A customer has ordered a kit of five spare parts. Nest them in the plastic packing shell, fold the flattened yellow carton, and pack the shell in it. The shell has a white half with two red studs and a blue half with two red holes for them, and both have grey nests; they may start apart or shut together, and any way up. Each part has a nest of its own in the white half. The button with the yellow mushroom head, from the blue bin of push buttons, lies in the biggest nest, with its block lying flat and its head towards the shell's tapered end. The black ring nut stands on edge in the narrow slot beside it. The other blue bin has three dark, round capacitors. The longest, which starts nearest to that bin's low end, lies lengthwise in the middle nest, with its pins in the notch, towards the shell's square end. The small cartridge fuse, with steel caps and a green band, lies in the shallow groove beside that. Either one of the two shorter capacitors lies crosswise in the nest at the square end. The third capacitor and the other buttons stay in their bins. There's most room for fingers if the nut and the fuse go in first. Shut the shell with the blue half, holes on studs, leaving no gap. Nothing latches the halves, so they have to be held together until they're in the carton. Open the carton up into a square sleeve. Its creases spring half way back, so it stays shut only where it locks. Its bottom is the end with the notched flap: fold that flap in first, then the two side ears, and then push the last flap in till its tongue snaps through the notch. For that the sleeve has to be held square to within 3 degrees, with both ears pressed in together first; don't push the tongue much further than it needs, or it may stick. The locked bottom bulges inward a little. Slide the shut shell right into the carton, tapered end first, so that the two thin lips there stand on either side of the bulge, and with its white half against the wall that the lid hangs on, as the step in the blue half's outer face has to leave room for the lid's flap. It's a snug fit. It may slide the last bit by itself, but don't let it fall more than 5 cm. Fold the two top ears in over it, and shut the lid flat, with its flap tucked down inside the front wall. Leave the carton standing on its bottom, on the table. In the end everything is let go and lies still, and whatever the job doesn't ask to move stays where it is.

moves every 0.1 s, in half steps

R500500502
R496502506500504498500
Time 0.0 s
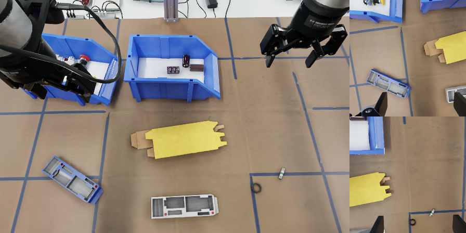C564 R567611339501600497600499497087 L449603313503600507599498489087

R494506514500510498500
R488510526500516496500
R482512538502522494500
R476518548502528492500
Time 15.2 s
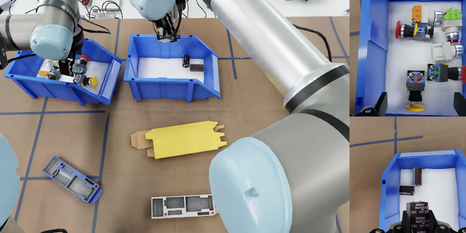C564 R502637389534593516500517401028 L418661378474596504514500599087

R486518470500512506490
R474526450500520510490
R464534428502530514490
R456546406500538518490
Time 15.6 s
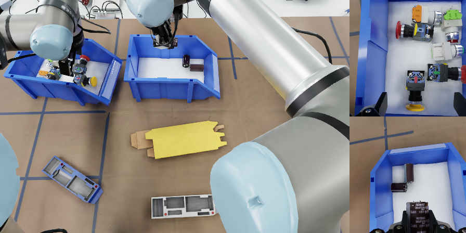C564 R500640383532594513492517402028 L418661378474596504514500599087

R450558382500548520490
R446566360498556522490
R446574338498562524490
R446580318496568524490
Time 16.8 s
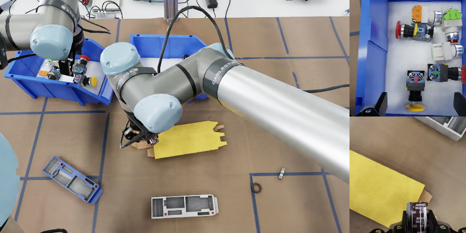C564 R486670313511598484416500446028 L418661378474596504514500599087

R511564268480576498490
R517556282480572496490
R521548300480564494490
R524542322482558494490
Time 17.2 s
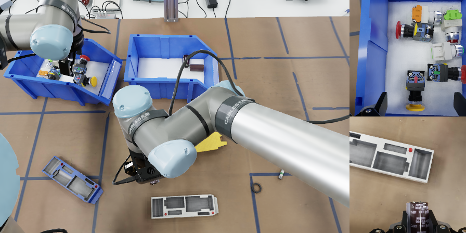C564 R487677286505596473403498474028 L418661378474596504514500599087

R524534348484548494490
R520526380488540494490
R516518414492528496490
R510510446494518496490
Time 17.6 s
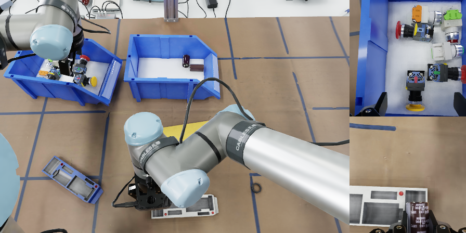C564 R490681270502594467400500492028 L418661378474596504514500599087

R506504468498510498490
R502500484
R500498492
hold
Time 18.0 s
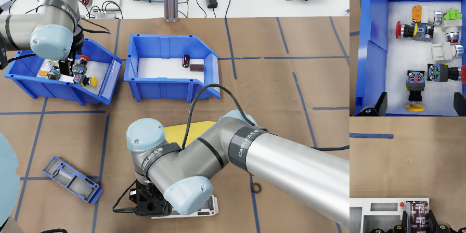C564 R491682267502594466400500495028 L418661378474596504514500599087

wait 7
R500502502
R502504504
R502506504
R502508502
R502510502
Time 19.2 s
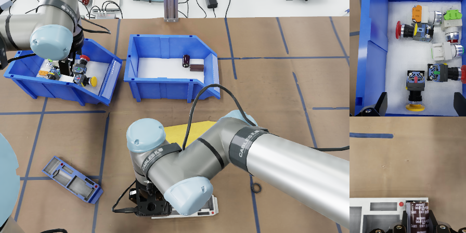C564 R490681268502594466400500495028 L418661378474596504514500599087

R502510500
R502510500
R502508500
R502508500
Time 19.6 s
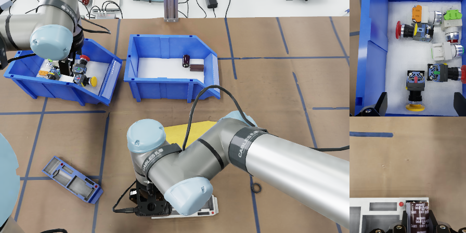C564 R490682268502594466400500495028 L418661378474596504514500599087

R502510500
R502510500
R502510500
R502510500
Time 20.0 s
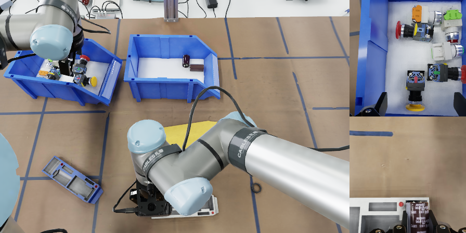C564 R490683268502594466400500495028 L418661378474596504514500599087

R500508500
R500506500
R502506500
R502504500
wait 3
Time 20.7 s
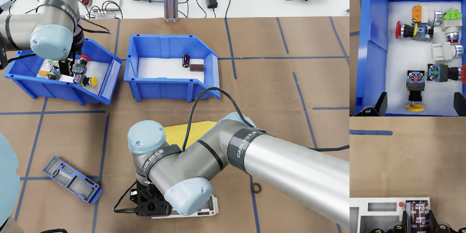C564 R491684268502594466400500495028 L418661378474596504514500599087

hold
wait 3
R500500500500500500514
R498500500500500500509
R498500500500500500509
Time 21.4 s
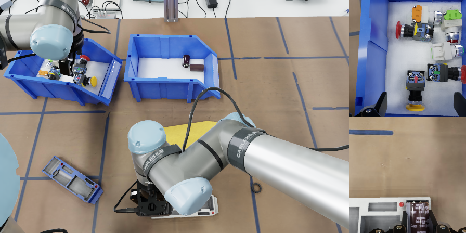C564 R491684268502594466400500495030 L418661378474596504514500599087

R498500500500500500509
R498498500
R498498500
hold
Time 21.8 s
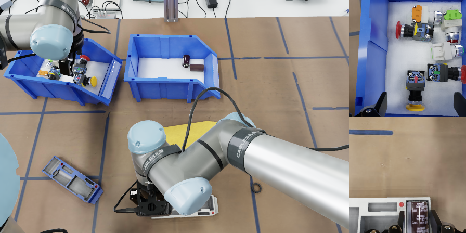C564 R491684268502594466400500495037 L418661378474596504514500599087

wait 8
R502488500
R502476500
R500468500
R500460500500500502491
R500456500500500502491
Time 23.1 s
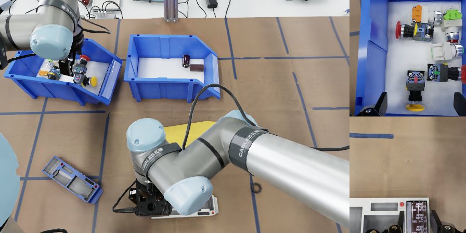C564 R491681268502594466400500495037 L418661378474596504514500599087

R500458500500500500491
R500468500
R500478502
R500488502
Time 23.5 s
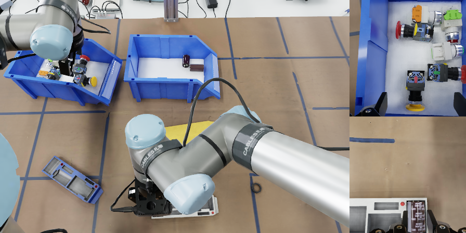C564 R491677268502594466400500495028 L418661378474596504514500599087

R500494500
hold
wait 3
R506500508500502500500
R526500526500506502500
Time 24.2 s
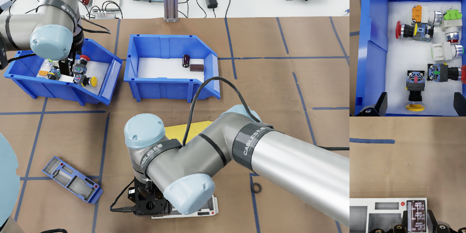C564 R491676268502594466400500495028 L418661378474596504514500599087

R554500554500510502500
R594500584500516500500
R634500608500522500500
R674500626500528500500
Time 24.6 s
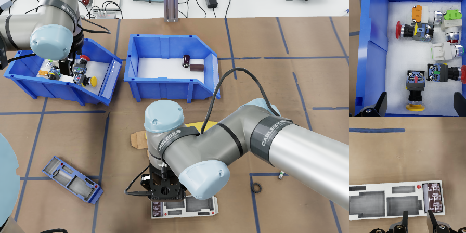C564 R500676277499594466400500501028 L418661378474596504514500599087

R710500631500534500500
R742500625500538500500
R694500592500530500500
R708502577500532500500
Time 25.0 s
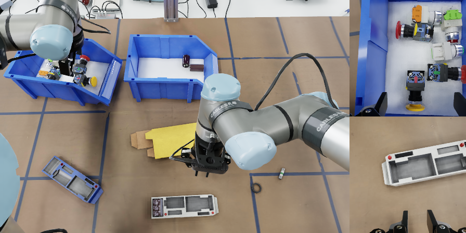C564 R526675292495594467401500515028 L418661378474596504514500599087

R720502559500534500500
R744504545500536500500
R756506527500540500500
R752506505498540500500
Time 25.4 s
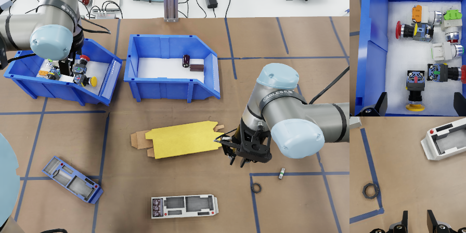C564 R553675299490594468405500530028 L418661378474596504514500599087

R736508485498538500500
R710508469498536500500
R676508462498530500500
R640508462498526500500
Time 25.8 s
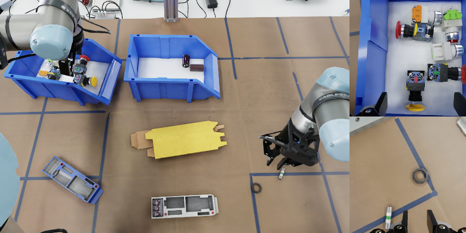C564 R580676297485594470410500544028 L418661378474596504514500599087

R600506468498518500500
R562506476498512502500
R534504484498506502500
R516504490
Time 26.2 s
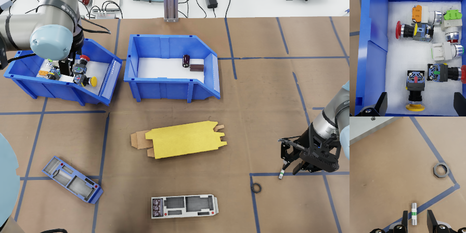C564 R589677294483594470413500549028 L418661378474596504514500599087

R508502494
R504502496
R502502496
hold
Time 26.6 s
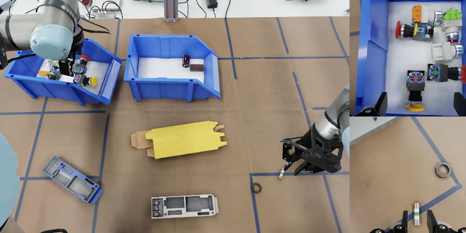C564 R590677294483594470413500549028 L418661378474596504514500599087

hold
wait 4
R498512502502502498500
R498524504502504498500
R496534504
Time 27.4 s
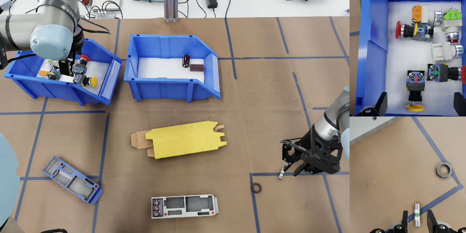C564 R590678293483594470413500550028 L418661378474596504514500599087

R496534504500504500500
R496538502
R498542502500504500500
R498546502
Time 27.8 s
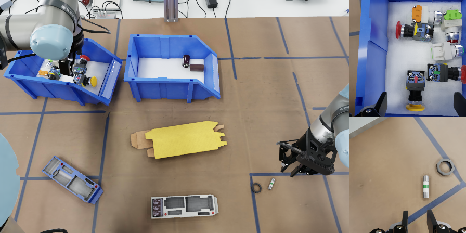C564 R589682294483594470414500551028 L418661378474596504514500599087

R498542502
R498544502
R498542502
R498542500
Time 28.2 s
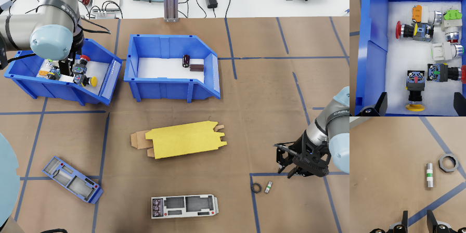C564 R589688294483594471414500552028 L418661378474596504514500599087

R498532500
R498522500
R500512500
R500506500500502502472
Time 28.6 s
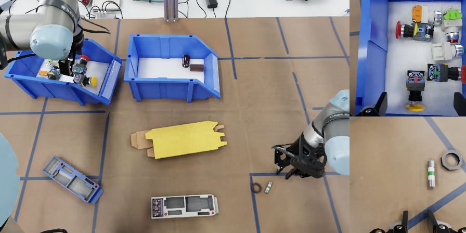C564 R589691294483594471414500552028 L418661378474596504514500599087

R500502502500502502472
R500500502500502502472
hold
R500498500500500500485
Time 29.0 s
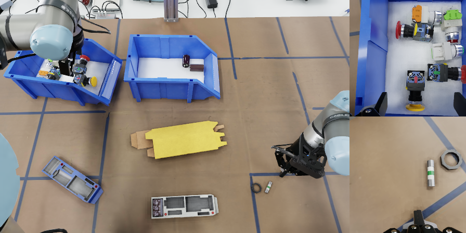C564 R589691294482594471415500553000 L418661378474596504514500599087

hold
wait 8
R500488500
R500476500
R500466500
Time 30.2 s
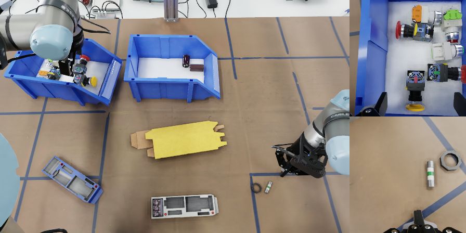C564 R589690294482594471415500552000 L418661378474596504514500599087

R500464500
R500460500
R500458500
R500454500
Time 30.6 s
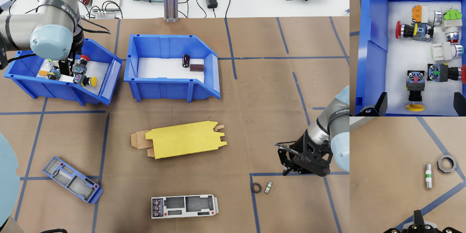C564 R589685294482594471415500552000 L418661378474596504514500599087

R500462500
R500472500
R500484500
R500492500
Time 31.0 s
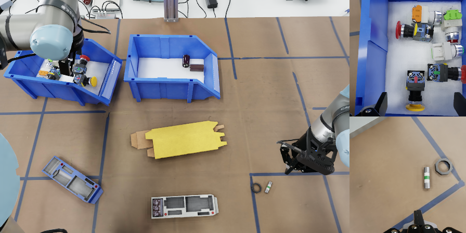C564 R589681294482594471415500552000 L418661378474596504514500599087

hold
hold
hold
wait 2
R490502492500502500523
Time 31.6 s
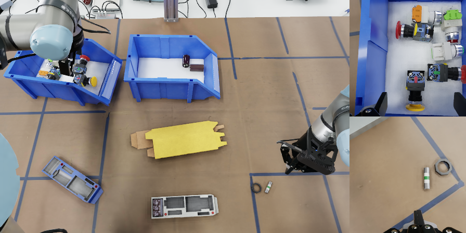C564 R589681294482594471415500552000 L418661378474596504514500599087

R482502484500502500523
R480502482500502500523
R472504476500502500523
R470504474500502500510
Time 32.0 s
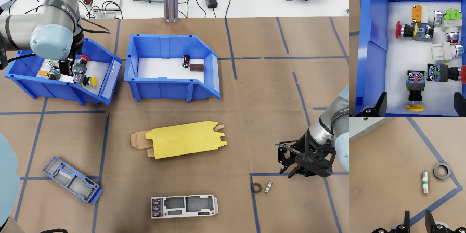C564 R587681292482594471415500553023 L418661378474596504514500599087

R466506472
R462506470
R466506472
R466508472500502500500
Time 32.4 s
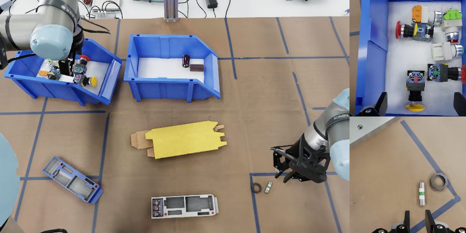C564 R583681289482594471416500554023 L418661378474596504514500599087

R466510470
R464512470
R472510476
R474514478
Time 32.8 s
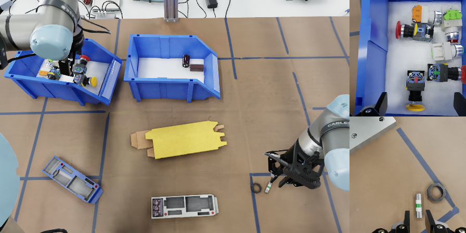C564 R579683286482594471416500554023 L418661378474596504514500599087

R476520480
R482530484
R486538488
R490536492
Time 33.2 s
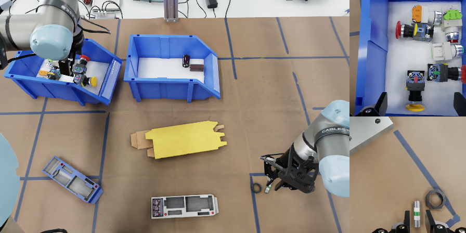C564 R577685284482594471416500554023 L418661378474596504514500599087

R494538494
R496538496
R498532496
R498522496
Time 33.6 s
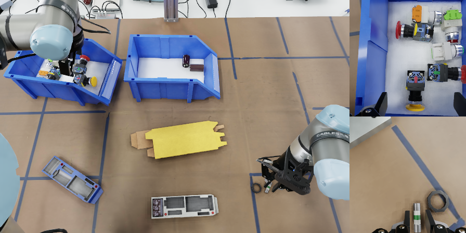C564 R577689284482594471416500554023 L418661378474596504514500599087

R498514496
R498508498500500500477
R498506498500500500477
R498504498500500500477
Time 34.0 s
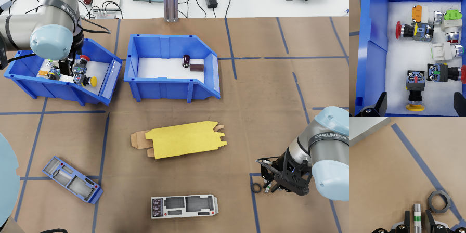C564 R577691283482594472416500554023 L418661378474596504514500599087

hold
R498502498500500500490
R500500498500500500492
R500498498498500500492
R500498498498500500492
hold
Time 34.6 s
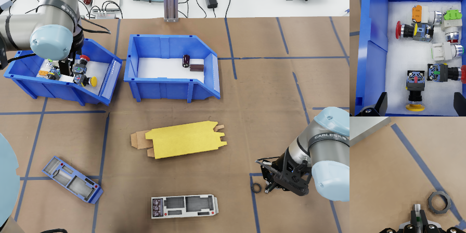C564 R577691283482594471416500554008 L418661378474596504514500599087

hold
hold
hold
hold
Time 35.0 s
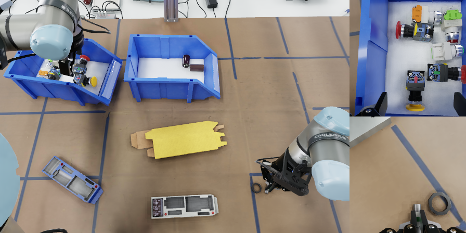C564 R576691283482594471416500554008 L418661378474596504514500599087

hold
R500486502
R500474500
R500464500
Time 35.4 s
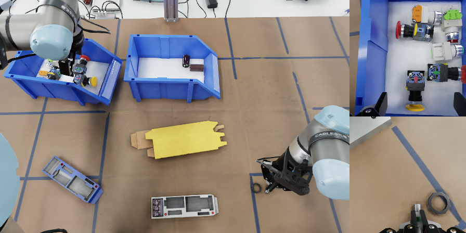C564 R577689283482594471416501554008 L418661378474596504514500599087

R500462500
R500460500
R500458500
R500454500
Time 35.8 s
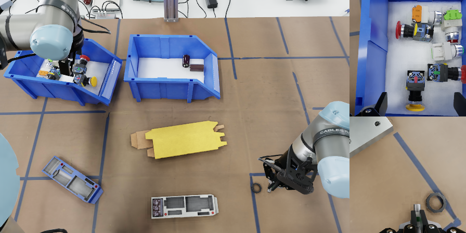C564 R577685283482594471416501554008 L418661378474596504514500599087

R500462500
R500472500
R500484500
R500492500
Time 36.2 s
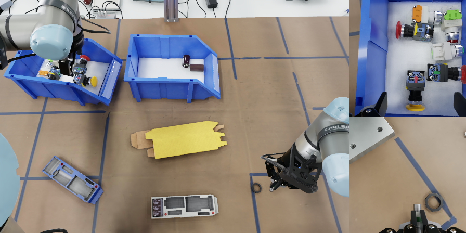C564 R577681283482594471416501554008 L418661378474596504514500599087

R500496502
hold
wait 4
R496502500502496500492
R488500502502486500492
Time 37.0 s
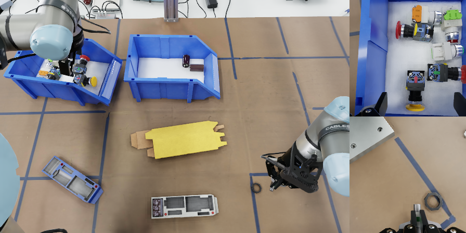C564 R577680283482594471416500554008 L418661378474596504514500599087

R474500504502468500492
R454500506502446500492
R434498510504422500492
R412498512504400500492
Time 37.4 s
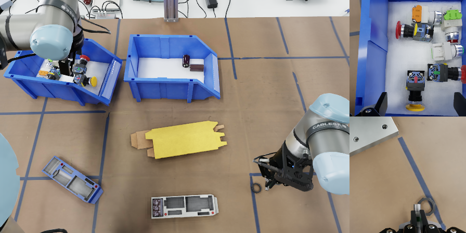C564 R572680284488594469407500536008 L418661378474596504514500599087

R390498512504382500492
R368500508504366500492
R348502500504354500492
R328504488504346500492
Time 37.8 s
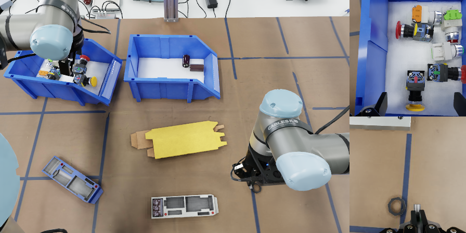C564 R557680285505595469401499484008 L418661378474596504514500599087

R314506474502340500492
R304506458500340498492
R298508443500342498492
R302510429498348496492
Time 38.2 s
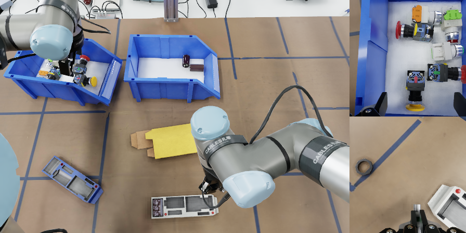C564 R534681281523595479433500426008 L418661378474596504514500599087

R310510416498358496492
R326510410498372496492
R350510410498390494492
R378508418500410496492
